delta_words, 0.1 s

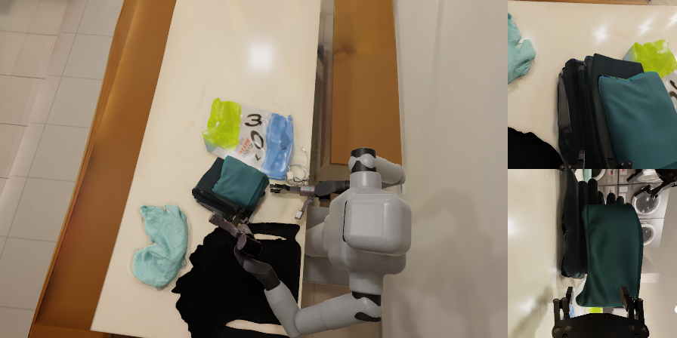R 98 1394 318, -99 8 10, -7 -100 5, 71. L -86 1307 178, -29 76 58, 55 -36 76, 32. Camera 1460, 0 96 29, 100 0 0

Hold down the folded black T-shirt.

R left 1 down 6 near 4 tipaway 1 L right 1 down 1 away 4 tipaway 0 close 1
